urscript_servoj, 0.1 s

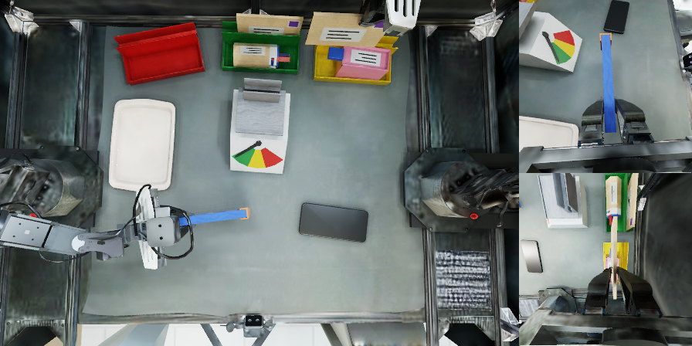R joints -55 3 -1 12 78 -53, 311 -201 213, 1 25 -97, 100 -5 0, 6. L joints -25 -13 57 68 22 -94, -70 142 71, 7 -66 -75, -99 -13 2, 17. Camera -10 -1 705, 7 -2 -100, 0 -100 2
servoj([-0.9557, 0.0575, -0.0089, 0.2015, 1.3624, -0.9228]) # right
rq_move(232) # right
servoj([-0.4390, -0.2188, 0.9916, 1.1864, 0.3883, -1.6349]) # left
rq_move(190) # left

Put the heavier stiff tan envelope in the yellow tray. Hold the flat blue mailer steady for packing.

servoj([-1.0362, 0.0579, 0.0185, 0.2215, 1.3371, -0.9981]) # right
rq_move(255) # right
servoj([-0.4400, -0.2070, 1.0064, 1.1804, 0.3807, -1.6275]) # left
rq_move(255) # left
